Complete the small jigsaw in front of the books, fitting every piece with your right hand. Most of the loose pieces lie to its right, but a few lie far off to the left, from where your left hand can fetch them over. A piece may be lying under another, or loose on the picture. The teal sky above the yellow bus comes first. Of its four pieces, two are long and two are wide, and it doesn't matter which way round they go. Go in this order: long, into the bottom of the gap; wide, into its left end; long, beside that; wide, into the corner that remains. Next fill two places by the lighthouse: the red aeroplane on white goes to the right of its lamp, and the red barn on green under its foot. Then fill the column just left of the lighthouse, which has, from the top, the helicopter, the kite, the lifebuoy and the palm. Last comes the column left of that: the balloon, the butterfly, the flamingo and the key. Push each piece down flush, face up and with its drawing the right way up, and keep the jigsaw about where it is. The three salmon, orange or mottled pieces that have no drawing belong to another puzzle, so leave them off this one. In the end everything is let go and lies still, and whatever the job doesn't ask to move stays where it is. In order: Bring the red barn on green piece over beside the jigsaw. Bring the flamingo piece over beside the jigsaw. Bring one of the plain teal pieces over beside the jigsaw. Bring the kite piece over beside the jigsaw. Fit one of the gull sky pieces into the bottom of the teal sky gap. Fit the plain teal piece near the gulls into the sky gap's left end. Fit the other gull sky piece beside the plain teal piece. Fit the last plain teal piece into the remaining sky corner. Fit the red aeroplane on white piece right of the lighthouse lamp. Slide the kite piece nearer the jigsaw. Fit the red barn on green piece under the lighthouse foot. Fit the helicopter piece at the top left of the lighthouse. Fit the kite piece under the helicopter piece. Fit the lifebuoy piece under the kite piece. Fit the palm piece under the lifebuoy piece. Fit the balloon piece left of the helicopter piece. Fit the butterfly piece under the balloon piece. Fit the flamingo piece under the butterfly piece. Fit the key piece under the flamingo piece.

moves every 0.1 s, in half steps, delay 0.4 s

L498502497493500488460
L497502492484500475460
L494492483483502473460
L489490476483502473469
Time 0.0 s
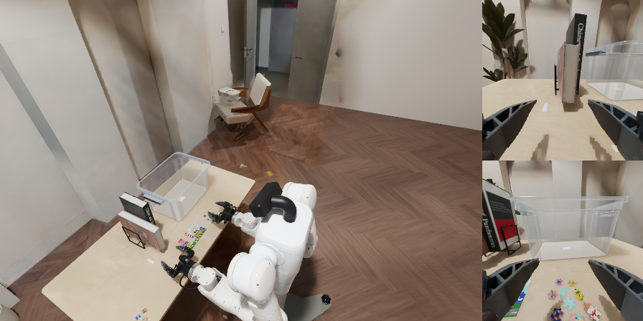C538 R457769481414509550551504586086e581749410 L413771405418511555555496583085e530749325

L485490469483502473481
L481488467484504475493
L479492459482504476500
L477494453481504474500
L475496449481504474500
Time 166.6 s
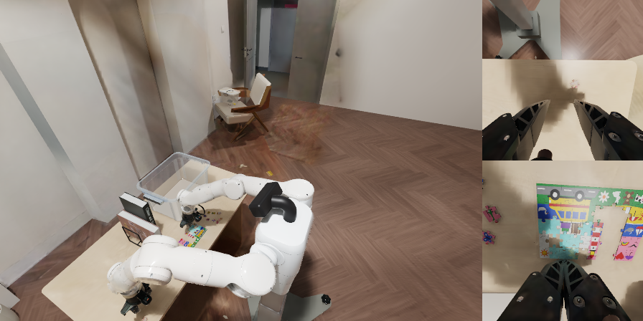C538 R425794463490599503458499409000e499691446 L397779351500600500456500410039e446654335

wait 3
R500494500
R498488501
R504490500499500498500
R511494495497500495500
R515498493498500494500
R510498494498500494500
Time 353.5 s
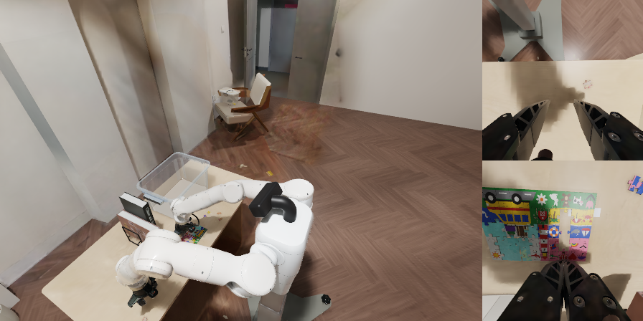C538 R418794445486599503456496410000e497693439 L401779358500600500453500411039e447652338

R498494501498500494500
R496486500498500489500
R499480510498510494528
R511482521498516497528
R524478546498516494519e504454559
R532472558497514492500
R524480542497512495500
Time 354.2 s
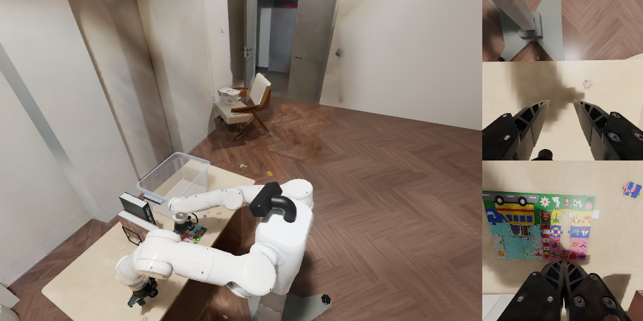C538 R419792446491600502455498411004e497698436 L401779358500600500453500411039e447652338

R526486545500510496500
R532490551498510497500
R536488565500512496500
R520490539498508497500
R522498535499508498500
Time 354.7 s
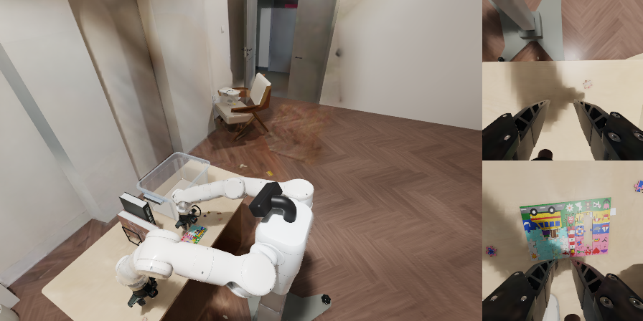C538 R425788456497600501444499417027e499693444 L401779358500600500453500411039e447652338

R531504549500510500500
R537504562501512502500
R523500540501508502500
R520504532500506500500
R518506531500506500500
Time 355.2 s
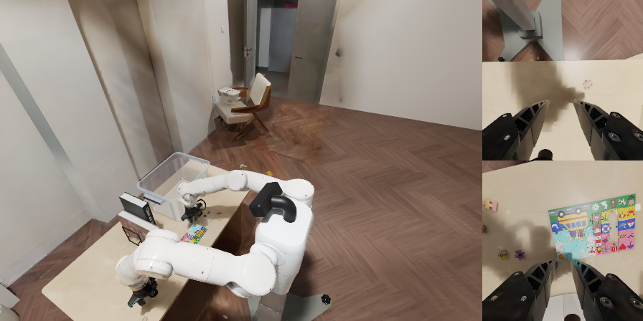C538 R434788468501600500437500422027e502689454 L401779358500600500453500411039e447652338

R521508537500508500500
R517510527500508500500
R514508522
R512508516500506500500
R510508515501506502500
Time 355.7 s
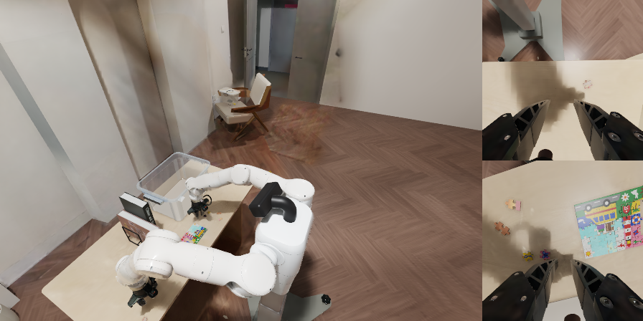C538 R440789479500600500431500427027e507686461 L401779358500600500453500411039e447652338

R509508511500506500500
R508506509500506500500
R507506512500506500500
R507506512500506500500
R504504507
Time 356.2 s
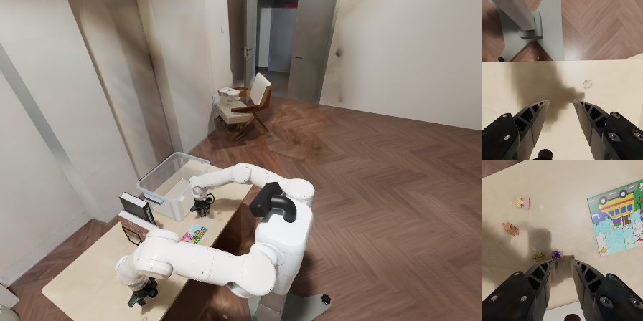C538 R443791483500600500427500431027e509687464 L401779358500600500453500411039e447652338

R500502504
hold
hold
hold
hold
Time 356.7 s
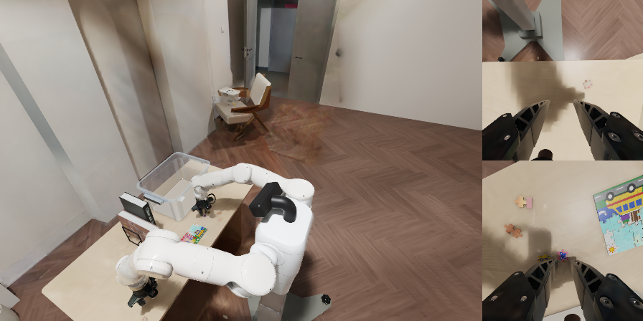C538 R445792485500600500425500434027e509688464 L401779358500600500453500411039e447652338

R499504498
R499508498
R501510497
R500510500
R499506503
hold
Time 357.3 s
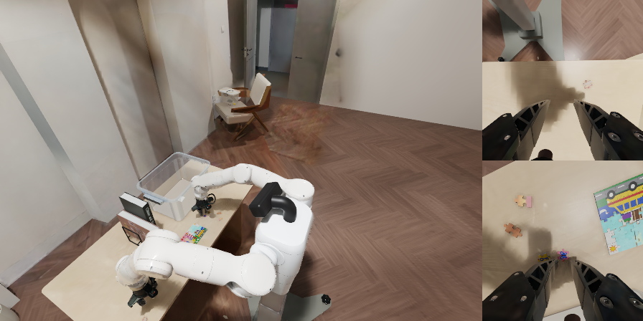C538 R445793485500600500424500435027e509688464 L401779358500600500453500411039e447652338

hold
hold
hold
hold
R502502499500500500487
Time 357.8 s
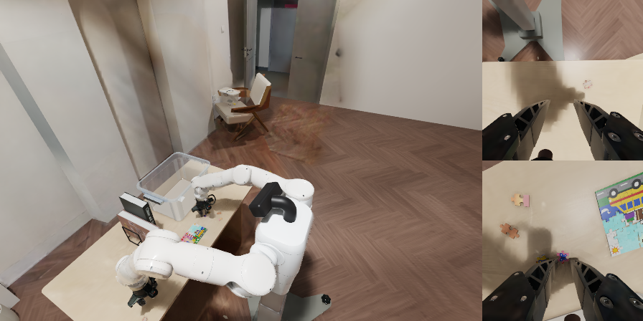C538 R445794485500600500424500435027e509690464 L401779358500600500453500411039e447652338

R502502499500500500487
R501502497500500500493
hold
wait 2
R501502497500500500506
hold
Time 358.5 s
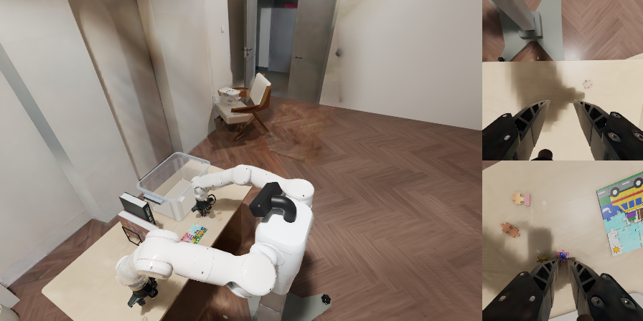C538 R445794486500600500424500434018e509690464 L401779358500600500453500411039e447652338

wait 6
R499494498
R497486499
R505474482500482500500
R515466467500466500500
R516464447500464500500
R511464439500466500500
R507472448498474501500
R498476449498478501500
R492476439500474500500
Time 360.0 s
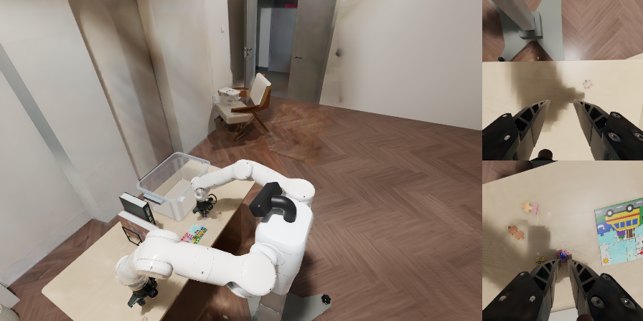C538 R447790480500600501436501423018e510682466 L401779358500600500453500411039e447652338

R488476432498472501500
R492484460498450501500
R497492488500426500500
R498496497498420501500
R500498493497420499500
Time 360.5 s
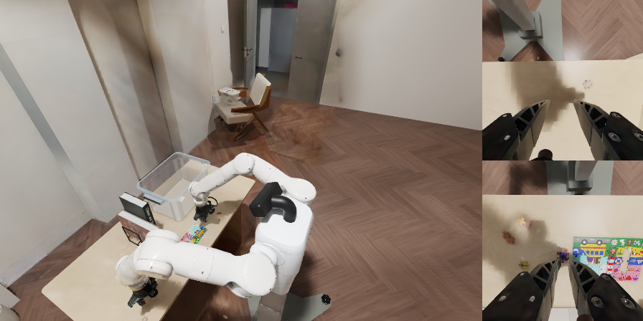C538 R448785466501600500457501410018e511673466 L401779358500600500453500411039e447652338

R501498494497414499500e487478480
R501498494499410498500e479468466
R492494479503430498500
R477492456504462500500
R468494442501474502500
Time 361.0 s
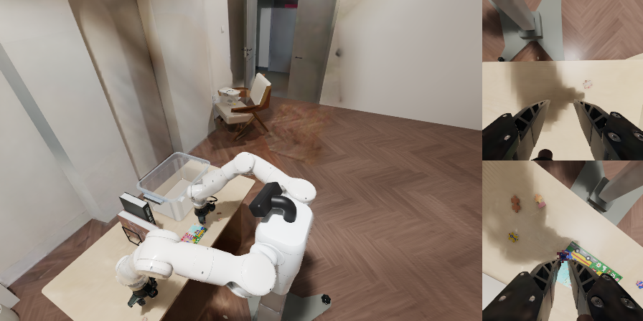C538 R447784463499600500520500402018e510673465 L401779358500600500453500411039e447652338

R459502446498474501500
R451510448498472501500
R454514453501474502500
R453518463501474502500
R454520472500476500500
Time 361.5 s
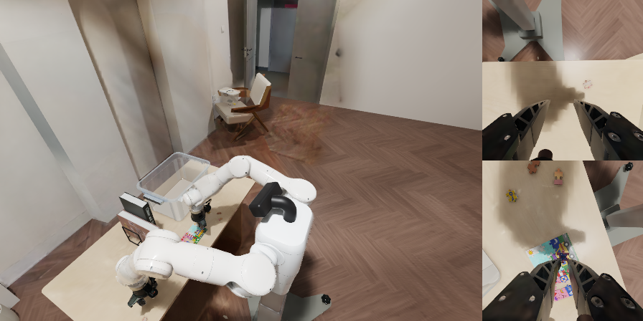C538 R442784453501600500563500422018e504671456 L401779358500600500453500411039e447652338

R461518480501480502500
R470514486501484502500
R474512493502484503500
R476512496502484506500
R486508497500490504500
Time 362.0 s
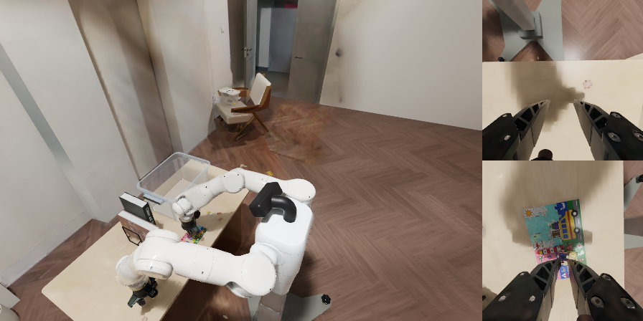C538 R431788443500600500579499439018e497680444 L401779358500600500453500411039e447652338

R489506498500492504500
R486506497502490506500
R485506498502490506500
R487504499500490504500
R493506500
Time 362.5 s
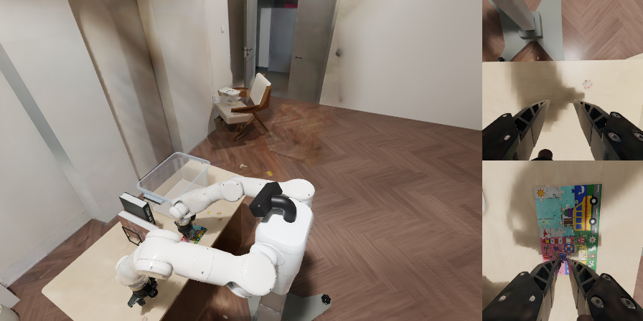C538 R426791441497600500586502450018e496687438 L401779358500600500453500411039e447652338

R497510499
R499508498
hold
hold
hold
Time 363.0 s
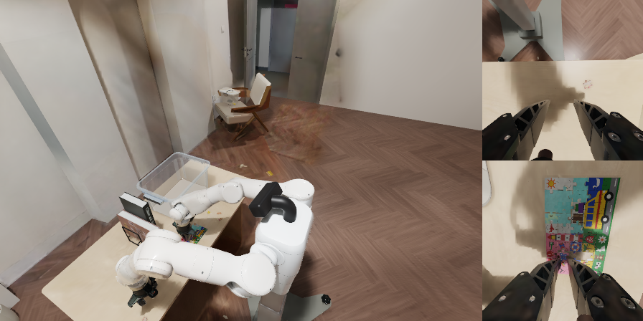C538 R424793441494600501590506456018e496689437 L401779358500600500453500411039e447652338

R498498501
R499498503502502499500
hold
hold
hold
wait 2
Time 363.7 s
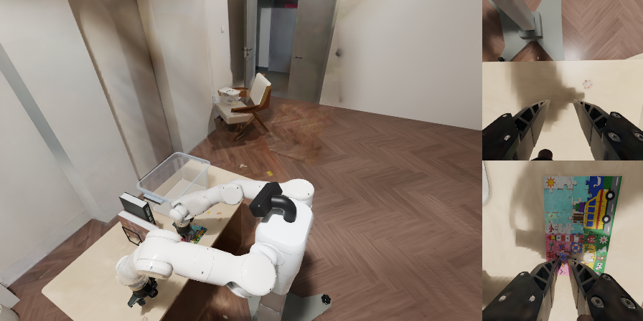C538 R423793441494600501589506456018e496690437 L401779358500600500453500411039e447652338

hold
hold
hold
R500500500500500500514
R500500500500500500505
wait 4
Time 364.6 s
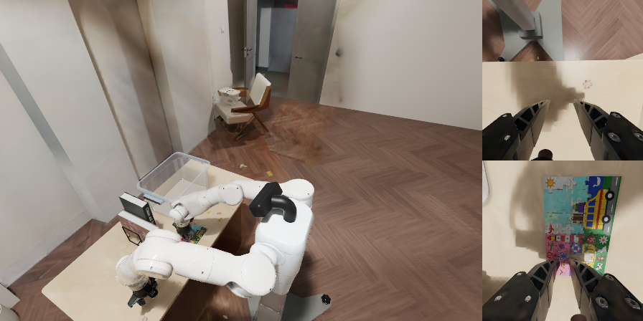C538 R424793441494600501589506455024e496690437 L401779358500600500453500411039e447652338

hold
R500498504
R502496511
R502496511500500500476
R499496506500500500476
R498498501500498500490
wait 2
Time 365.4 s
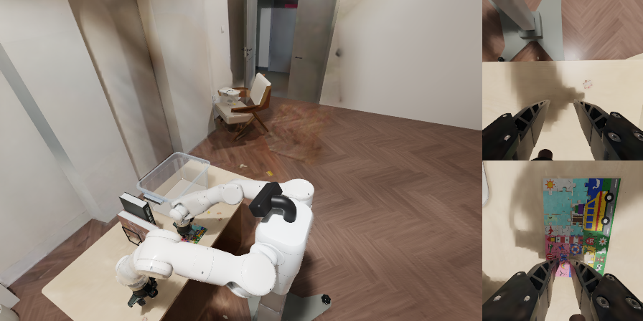C538 R424793442495600501589505455017e496690437 L401779358500600500453500411039e447652338

hold
R502504499
R504508500
R504508500
R503504501
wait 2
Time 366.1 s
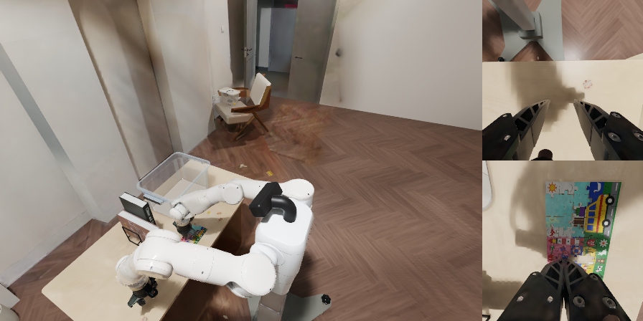C538 R424793442495600501590505456000e496690437 L401779358500600500453500411039e447652338

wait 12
R500502500
hold
hold
hold
hold
hold
hold
hold
R497492499498500494500
R496484500498500489500
R502476492500518496524
R514474481502536499524e494428532
R529460467499538498516
R528458451498538501500
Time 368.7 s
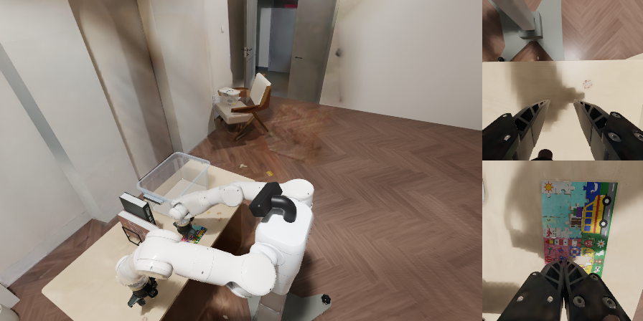C538 R425793442498600500590501456000e496692437 L401779358500600500453500411039e447652338

R535462443499536498500
R533466439497536499500
R519478462498554501500
R505488485498572501500
R503498493497576499500e502500503
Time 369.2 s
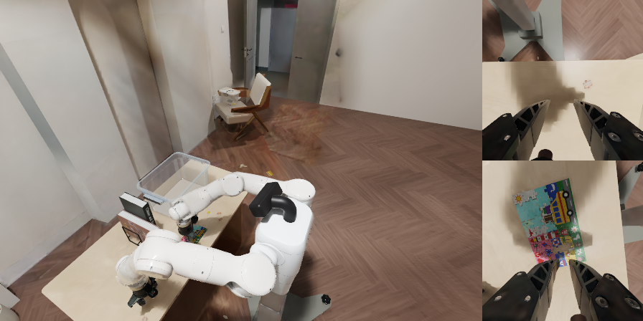C538 R430787435500600501571501430023e497681442 L401779358500600500453500411039e447652338

R505500497499578498500e495486489
R500496507502586499500
R499494510503594498500
R504496510503598498500
R504496510503598498500
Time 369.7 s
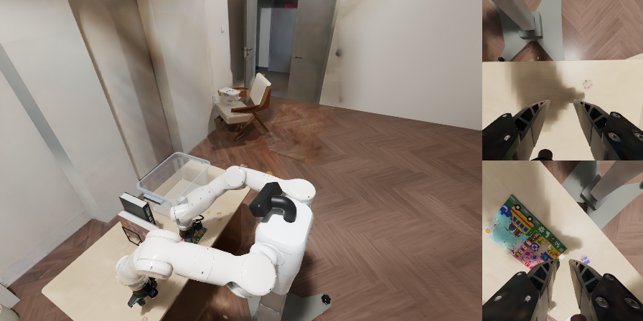C538 R433784428500600499524499403023e499678447 L401779358500600500453500411039e447652338

R507496507502590496500
R502496503501580497500
R499498498500578500500
R499498498500578500500
R502498499498576501500
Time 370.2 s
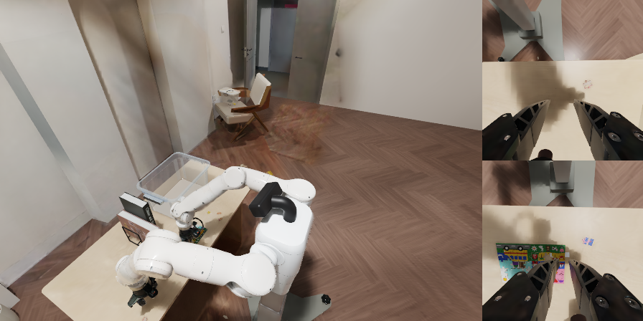C538 R433783429500600500448500414023e498677446 L401779358500600500453500411039e447652338

R499498498498576501500
R501498497500578500500
R501500497500578500500
R506498475498560501500
R514498451498542501500
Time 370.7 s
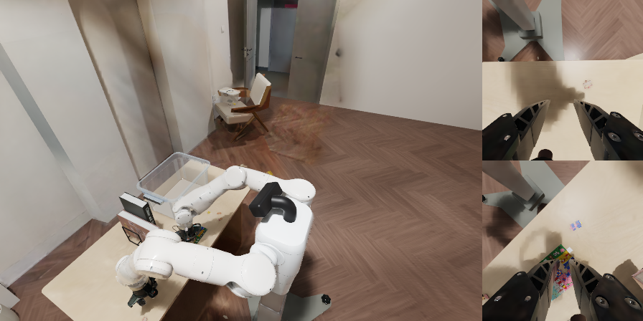C538 R433783429500600501406500465023e499679447 L401779358500600500453500411039e447652338

R512508440497536499500
R505516452497534499500
R500514469498522501500
R496514479498518501500
R494516483498522501500
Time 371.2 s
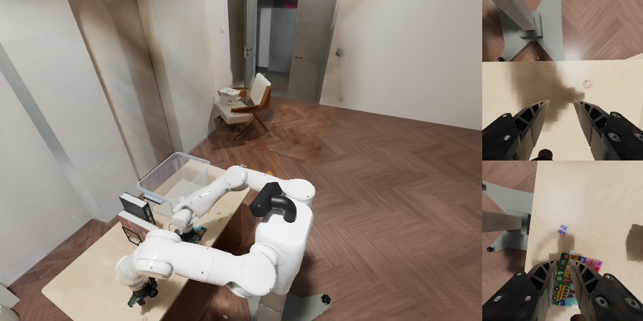C538 R435783425500600501403499526023e499681449 L401779358500600500453500411039e447652338

R493516481498520501500
R493512485500516500500
R494510490500516500500
R493510493498516501500
R491512494498518501500e495504484
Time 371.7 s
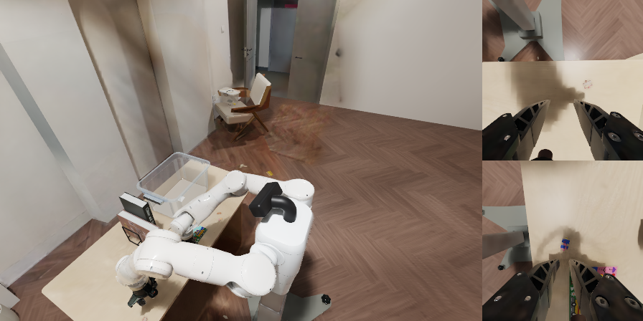C538 R435788417500600500413500550023e499687446 L401779358500600500453500411039e447652338

R491512494500518500500e493502481
R490506504503512501500
R495502503501506502500
hold
hold
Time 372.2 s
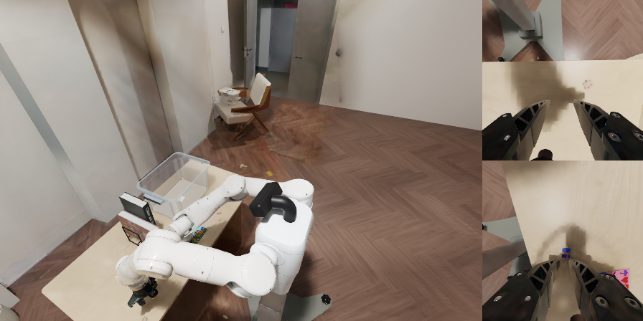C538 R434791414501600498422501562023e498691444 L401779358500600500453500411039e447652338

hold
hold
Re490474485
Re484452467
R495496515506498501500e484454463
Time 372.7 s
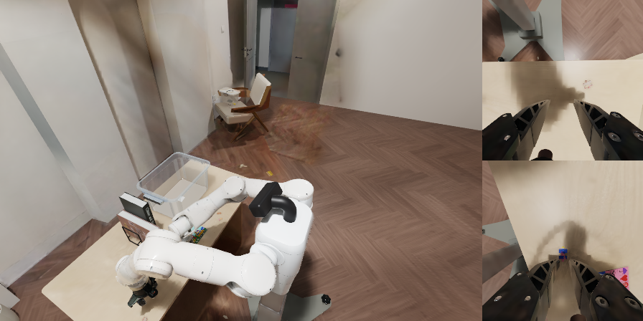C538 R433792415500600500425500566023e498691442 L401779358500600500453500411039e447652338

R493498519507498503500
R485496514506496506500
R485494510505498504500
R490496506
R493496504
R495498503
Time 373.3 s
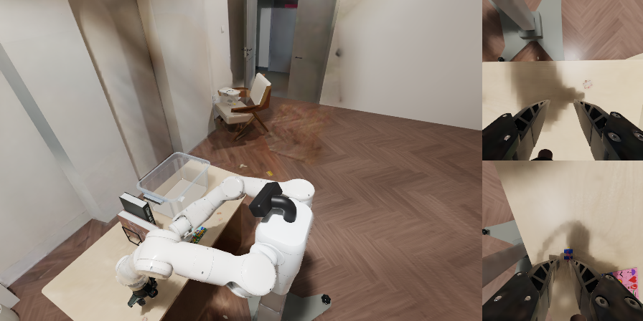C538 R435793414502600499426502567023e496686438 L401779358500600500453500411039e447652338

hold
hold
hold
hold
hold
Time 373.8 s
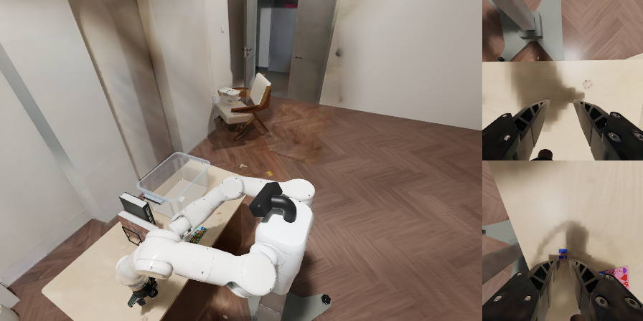C538 R433792415500600500425500567023e495685437 L401779358500600500453500411039e447652338

R498504501
R498510501
R502514499
R505516497
R503510498
R503506501
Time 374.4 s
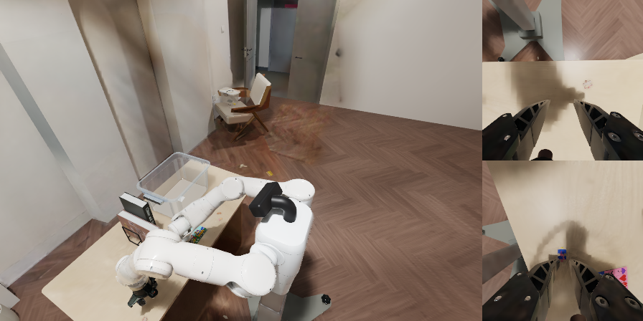C538 R433792415500600500425500567023e495685436 L401779358500600500453500411039e447652338

hold
R504502500
R504502500
hold
hold
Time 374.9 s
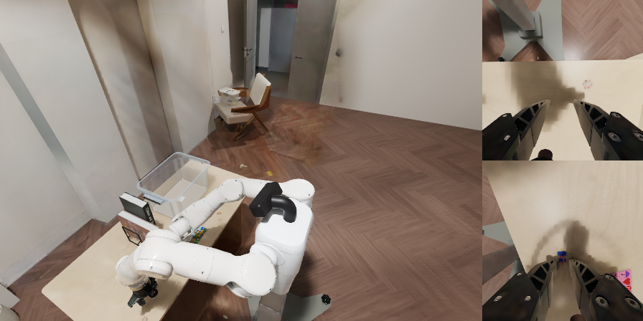C538 R433794415500600500425500567023e495686436 L401779358500600500453500411039e447652338

hold
R502502499
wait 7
R500502500498500501487
R500502500498500501487
R500502500501500502492
hold
hold
hold
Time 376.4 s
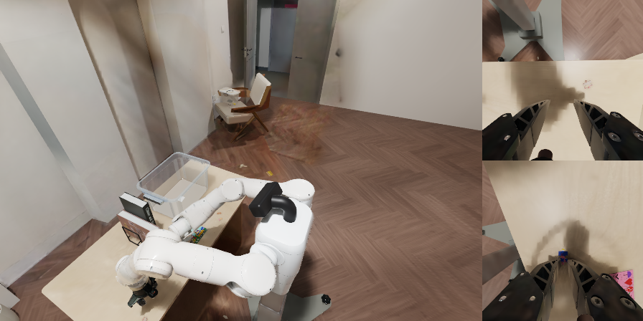C538 R433794415500600500425500567018e495686436 L401779358500600500453500411039e447652338

R501502502500498500507
hold
hold
hold
R498494501
R497486502
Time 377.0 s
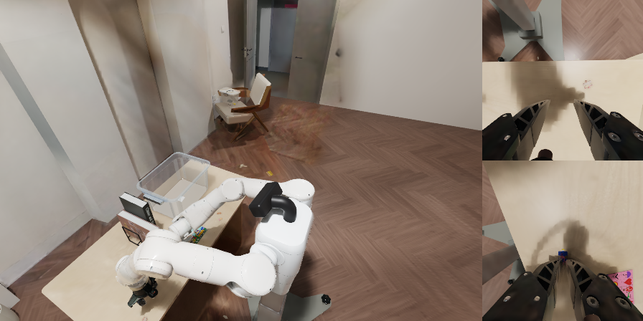C538 R433794415500600500425500567013e495686436 L401779358500600500453500411039e447652338

R496484500
R496486500
R502480503500484500500
R506470506498468501500
R505462523501462502500
R506462532503460501500
R504464540502460499500
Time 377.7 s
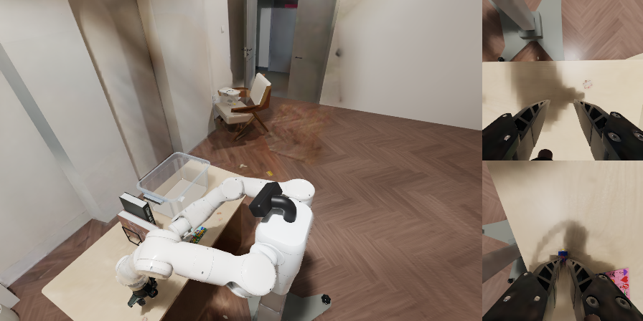C538 R433792414500600500423500564013e495684436 L401779358500600500453500411039e447652338

R501468547500462500500
R498480534501450502500
R500490514503436501500
R501496502502430499500
R499496503502430499500e501498502
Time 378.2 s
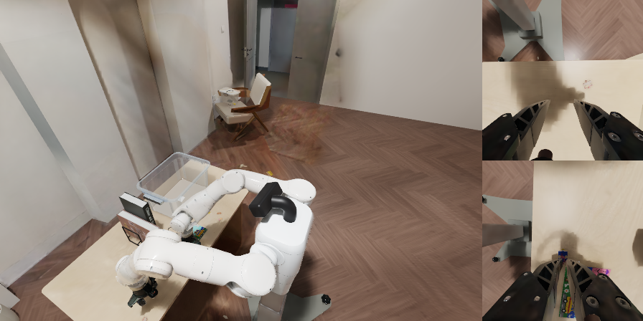C538 R435785420500600499406500533013e496675439 L401779358500600500453500411039e447652338

R497494507501432502500e503500508
R498496497498432501500
R496496519500444500500
R488496545500458500500
R479506561501464502500
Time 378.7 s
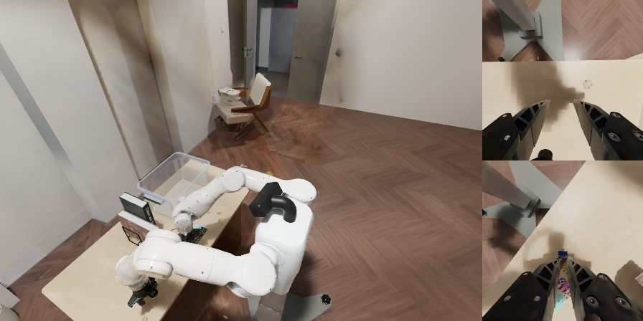C538 R435784423500600501402500479013e496672439 L401779358500600500453500411039e447652338

R478516559501464502500
R488514534500480500500e501530513
R487514527500484500500e502534511
R484516520498478501500
R483518522500480500500
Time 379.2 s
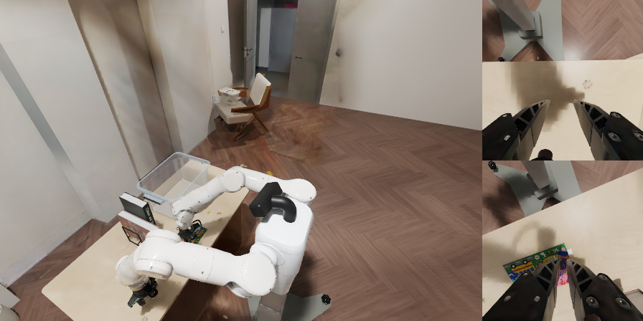C538 R433785431500600500427500432013e496674440 L401779358500600500453500411039e447652338

R489512516500486500500
R489510512501486502500
R491508513501484502500
R492510510500484500500
R492508510500486500500
